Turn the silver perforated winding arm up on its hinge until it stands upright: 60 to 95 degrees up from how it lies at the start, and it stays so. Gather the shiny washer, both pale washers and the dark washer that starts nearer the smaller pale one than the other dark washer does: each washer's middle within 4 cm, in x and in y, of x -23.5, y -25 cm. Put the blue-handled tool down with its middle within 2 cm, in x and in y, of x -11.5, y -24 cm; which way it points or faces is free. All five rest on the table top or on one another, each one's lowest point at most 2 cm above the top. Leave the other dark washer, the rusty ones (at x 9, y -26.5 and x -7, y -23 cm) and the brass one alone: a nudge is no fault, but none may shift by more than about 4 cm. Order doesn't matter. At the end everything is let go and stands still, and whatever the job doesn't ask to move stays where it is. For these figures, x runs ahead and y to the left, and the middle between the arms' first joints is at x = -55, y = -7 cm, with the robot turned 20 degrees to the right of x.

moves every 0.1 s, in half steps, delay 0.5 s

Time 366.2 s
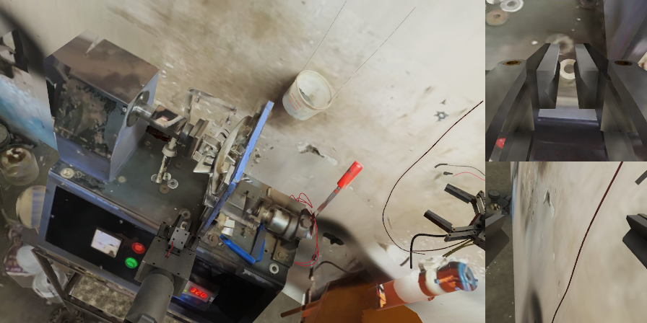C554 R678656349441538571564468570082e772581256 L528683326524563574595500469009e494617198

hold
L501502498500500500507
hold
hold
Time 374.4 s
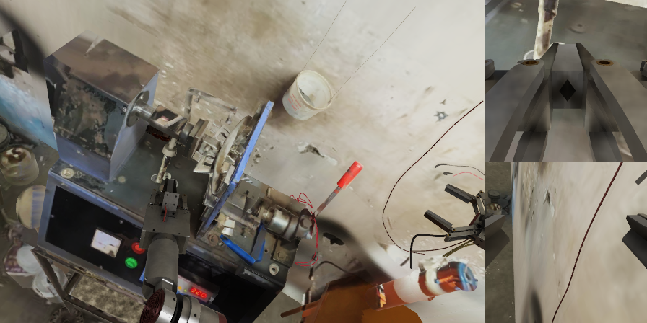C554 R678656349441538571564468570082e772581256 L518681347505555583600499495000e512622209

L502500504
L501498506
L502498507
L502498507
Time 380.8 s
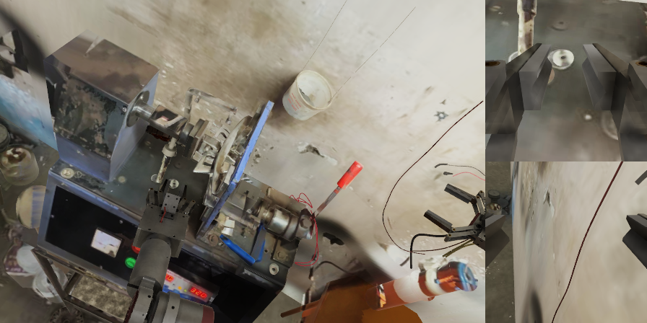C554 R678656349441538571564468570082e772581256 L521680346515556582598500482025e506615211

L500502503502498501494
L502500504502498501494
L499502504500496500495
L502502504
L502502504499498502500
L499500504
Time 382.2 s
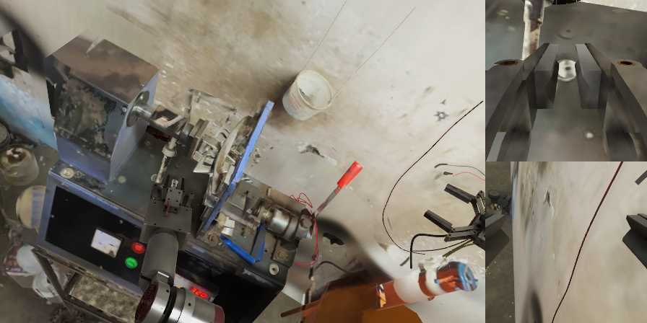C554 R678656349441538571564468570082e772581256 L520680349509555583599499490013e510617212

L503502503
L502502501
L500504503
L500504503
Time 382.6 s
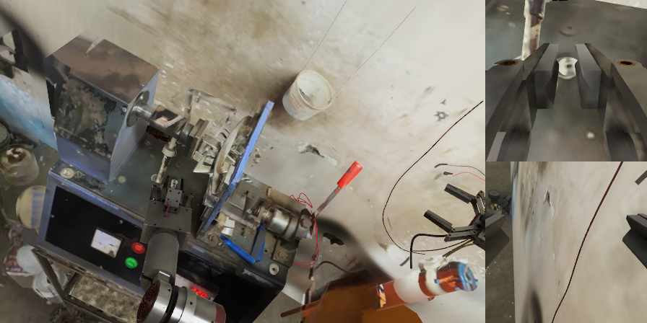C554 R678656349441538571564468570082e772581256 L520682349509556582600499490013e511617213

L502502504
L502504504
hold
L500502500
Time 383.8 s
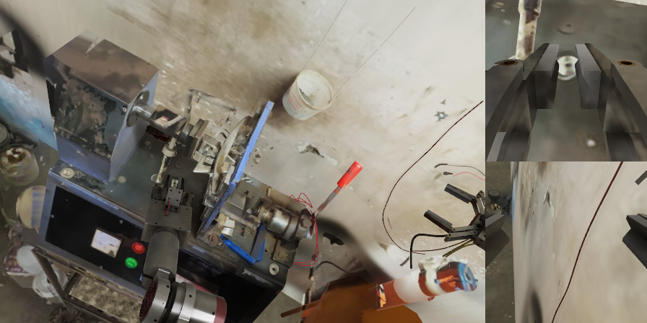C554 R678656349441538571564468570082e772581256 L520683350509556583599499490013e514616215

L500506500
L500500500
hold
hold
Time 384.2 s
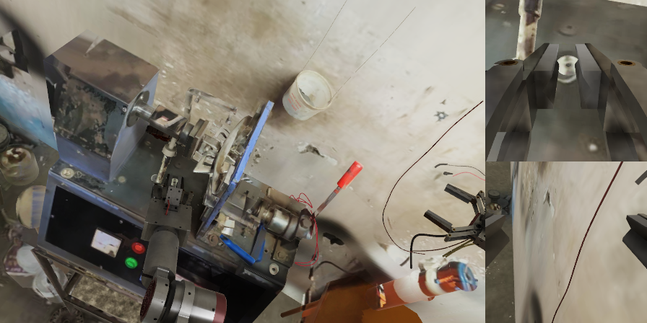C554 R678656349441538571564468570082e772581256 L520683351509555583599499490013e515616216

hold
hold
L500502500500500500495
L500502500500500500495
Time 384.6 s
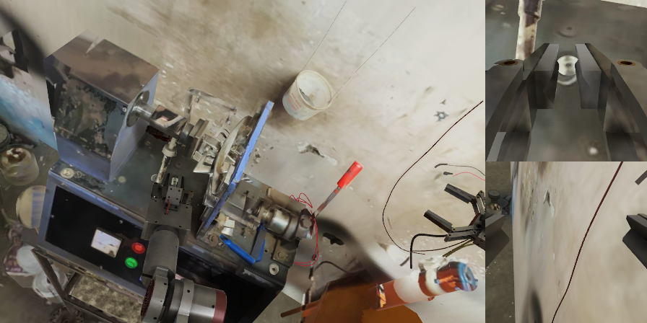C554 R678656349441538571564468570082e772581256 L521683351509555583599499490013e516615216

L500502500500500500495
L498502499500500500495
L500502497500500500495
hold
hold
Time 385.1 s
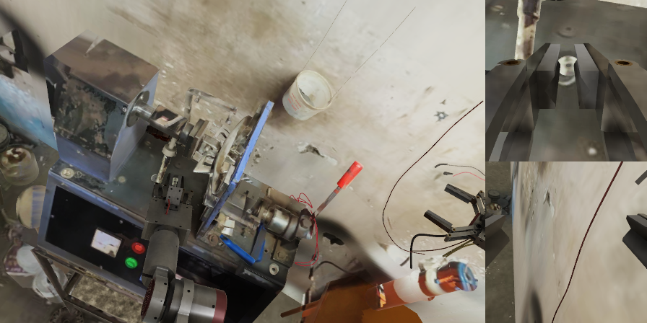C554 R678656349441538571564468570082e772581256 L520683352509555583599499490008e516615216

hold
L500502500500500500507
hold
hold
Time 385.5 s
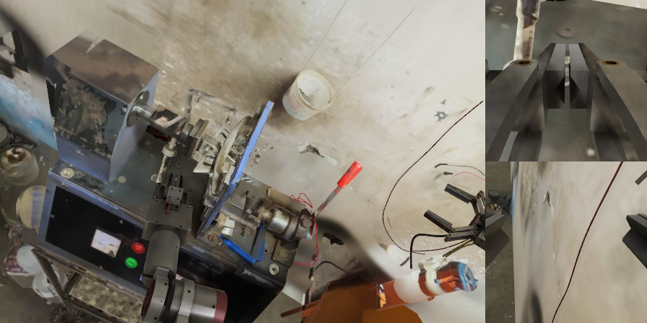C554 R678656349441538571564468570082e772581256 L521683352509555583599499490003e516615216

hold
hold
L498494493502504501500
L496486486505510504500
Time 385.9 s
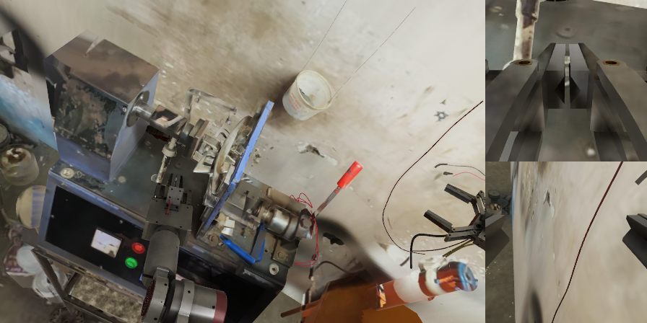C554 R678656349441538571564468570082e772581256 L521683352509554583599499490003e515616216

L491476467508516509500
L491466451511522509500
L494466432507526511500
L491470417502522507500
L502476406501524508500
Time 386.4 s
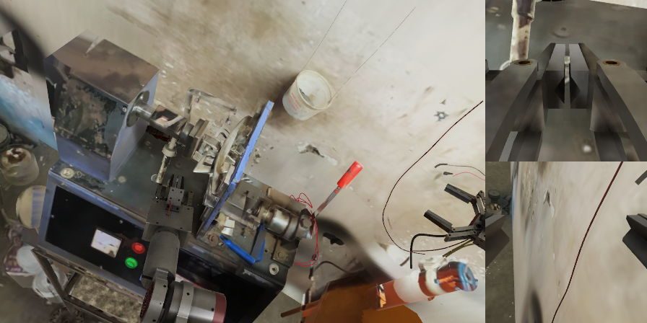C554 R678656349441538571564468570082e772581256 L521682350512554583599502485003e511616213

L513482399499524507500
L528488404496522505500
L540494408492520504500
L561498426490522502500
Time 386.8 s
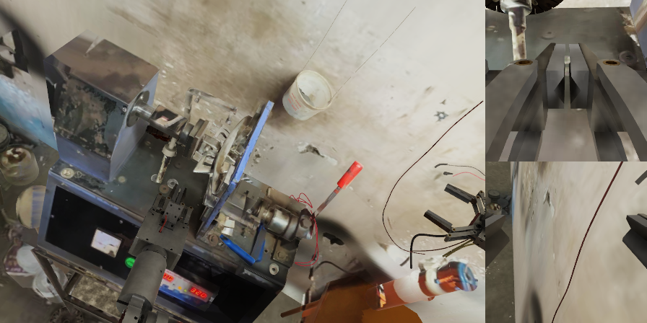C554 R678656349441538571564468570082e772581256 L523674337524550583594509467003e495614201

L577500439492524501500
L593500457492522501500
L603502473492522501500
L614502485494522501500
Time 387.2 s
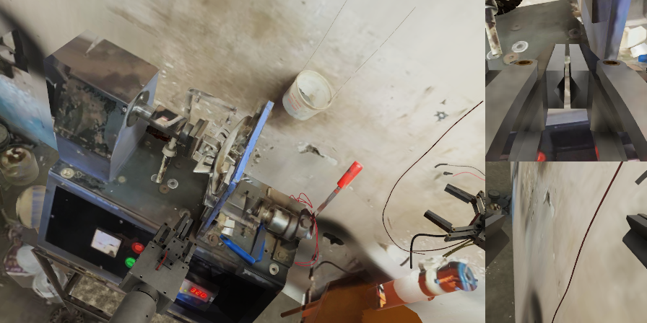C554 R678656349441538571564468570082e772581256 L530671317536553577586512451003e484609190

L617502490494520498500e537516546
L612508494494518498500
L606512494494514495500
L582518498495510496500
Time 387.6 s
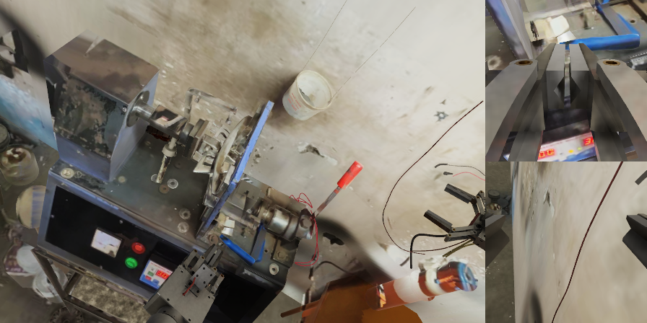C554 R678656349441538571564468570082e772581256 L549673306548559565576509436003e483607191

L562524500493504496500
L541520500494502498500
L526516500
L510508500498500499523
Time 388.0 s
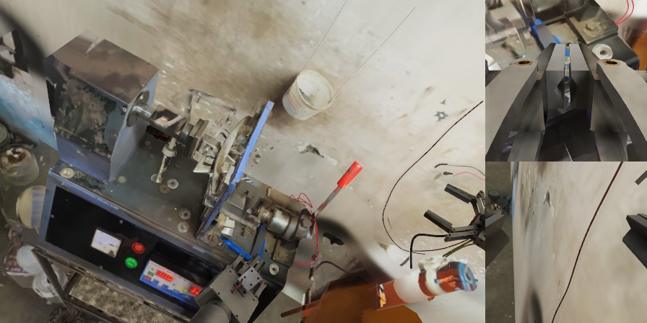C554 R678656349441538571564468570082e772581256 L572675305557560556568504427003e490609199

L503500500498500499523
L500498500500500500515
hold
hold
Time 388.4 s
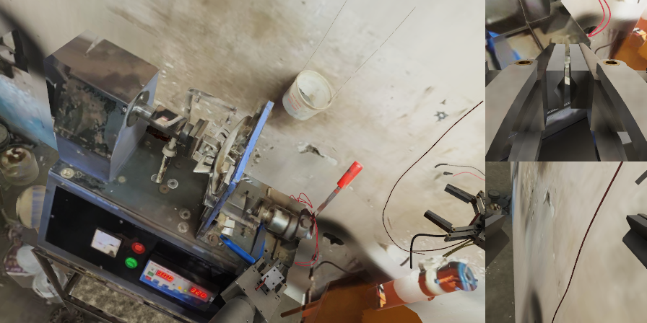C554 R678656349441538571564468570082e772581256 L581679305559562553567501425003e495611204

hold
hold
L495486496
L489474491
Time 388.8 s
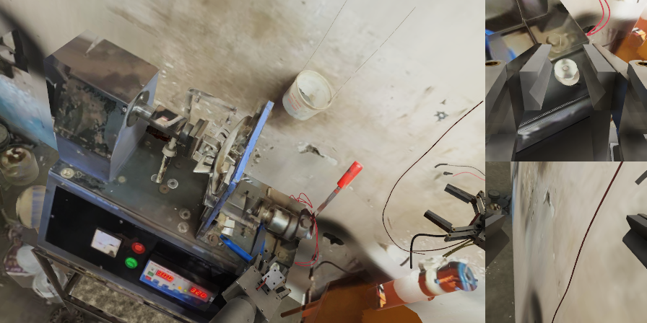C554 R678656349441538571564468570082e772581256 L581680305559562552567500426025e496611205

L477456484500502500513
L469442477500502500513
L462434477500500500517
L461432475502498501511
L461432475502498501509
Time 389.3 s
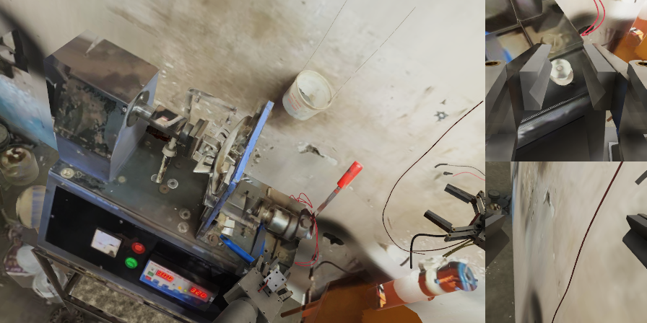C554 R678656349441538571564468570082e772581256 L581678303559562552566499425025e494610204

L461436475
L471450481
L479464488
L489480494e493500489
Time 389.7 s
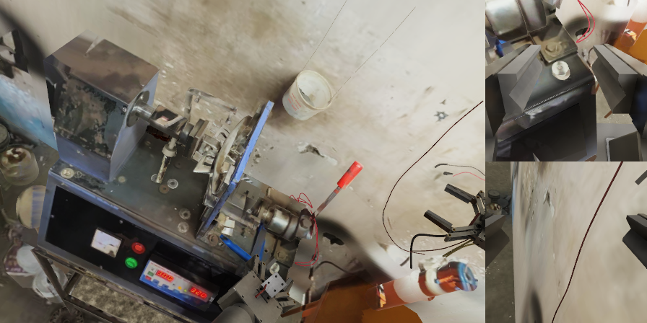C554 R678656349441538571564468570082e772581256 L575665297560562551566498425046e487604199

L496492499e499506494
hold
hold
hold
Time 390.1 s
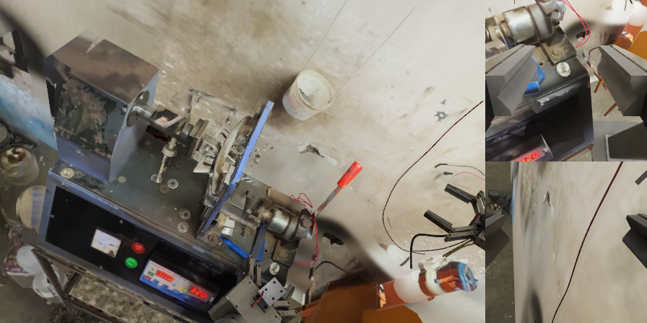C554 R678656349441538571564468570082e772581256 L569654293559562551566500425049e482599194

hold
hold
hold
hold
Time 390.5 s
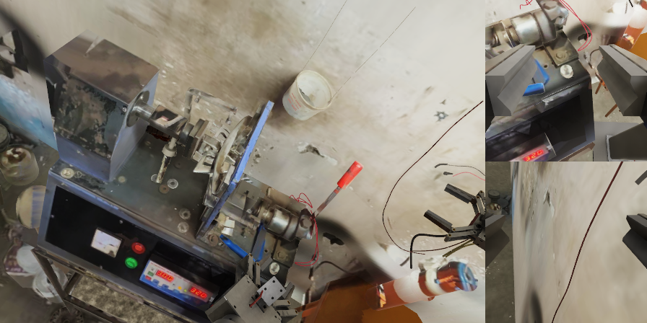C554 R678656349441538571564468570082e772581256 L568652294559561552566500425049e481599193

hold
hold
hold
hold
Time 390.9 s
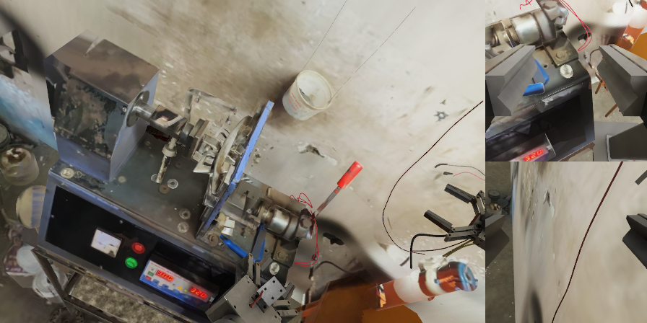C554 R678656349441538571564468570082e772581256 L568652294559562552566500425049e481599193

hold
hold
hold
hold
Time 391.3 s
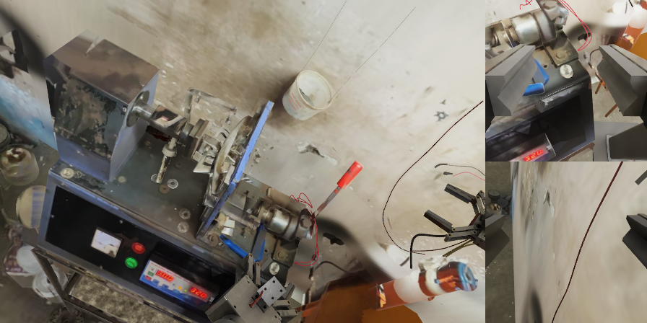C554 R678656349441538571564468570082e772581256 L568652294559562552566500425049e481599193

done
